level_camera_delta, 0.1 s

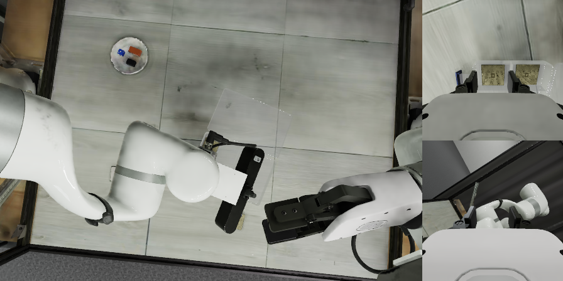R 77 338 -79, -98 1 -20, -11 -87 49, 51. L -26 675 -23, 0 100 0, 38 0 92, 48. Camera 708, 0 100 7, 100 0 0

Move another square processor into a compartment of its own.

R496516489501496493501 L500498500500500500499
